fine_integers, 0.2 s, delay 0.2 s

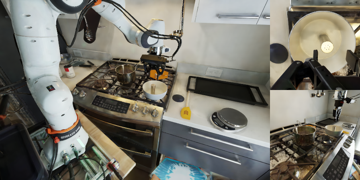R 567 -82 198, 0 0 -100, -35 94 0, 54. Camera -65 -522 661, 57 56 -60, 68 -73 -3
56689,-8246,19754,5598,-30880,15,5433

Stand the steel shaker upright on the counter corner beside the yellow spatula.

57028,-8207,16161,5599,-30860,-21,5460
